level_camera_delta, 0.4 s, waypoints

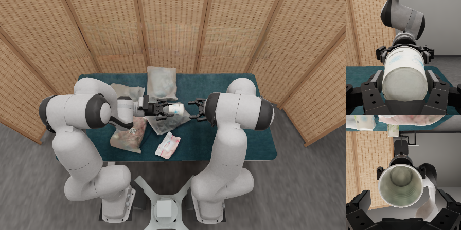R 107 931 543, -100 3 -2, 2 -1 -100, 85. L 4 931 546, 100 1 0, 0 0 -100, 56. Camera 1141, 1 88 48, 100 -1 0

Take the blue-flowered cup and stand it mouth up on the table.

R440504503500501504500 L498500500500500499500
